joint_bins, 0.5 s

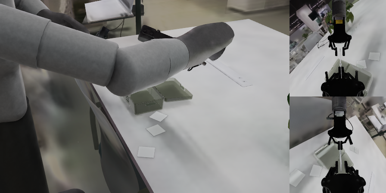R joints 69 19 -76 -49 21 -40 67, 488 13 163, -18 78 -60, 60 57 55, 21. L joints -42 59 82 -118 -29 14 24, 447 67 149, 79 -55 -29, -60 -58 -55, 1. Camera 82 -830 613, 34 79 -51, 92 -39 0

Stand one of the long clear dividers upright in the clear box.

133 141 121 129 130 128 116 78 132 125 122 120 104 144 145 0
